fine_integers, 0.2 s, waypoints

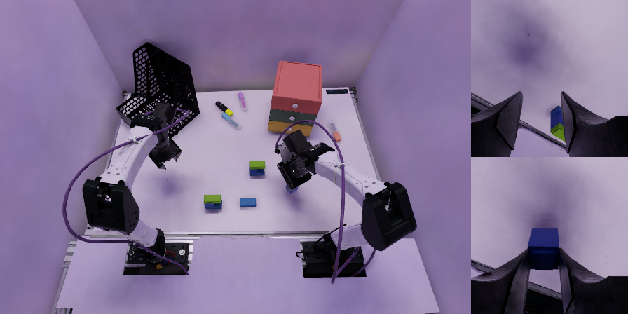R 225 -180 74, 23 18 -96, 49 -87 -4, 31. L 285 268 149, 23 22 -95, 67 -74 -1, 44. Camera -185 8 952, 52 2 -86, 0 -100 -2
22467,-18044,7365,-29031,-7551,-4029,3069,28513,26846,14861,-27860,-10627,-4498,4355

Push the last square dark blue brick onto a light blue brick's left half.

22804,-15014,8533,-29625,-5669,-5088,1669,28496,26822,14861,-27870,-10617,-4471,4356
